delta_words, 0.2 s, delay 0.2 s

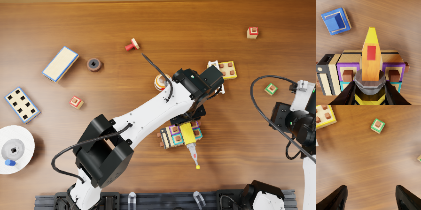R 348 710 207, 12 87 49, 97 0 -24, 52. L 77 804 217, 2 100 -2, 96 -1 28, 30. Camera 903, 0 95 31, 100 0 0

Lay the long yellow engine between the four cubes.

R right 0 open 1 L left 1 down 7 away 8 ccw 1 close 10
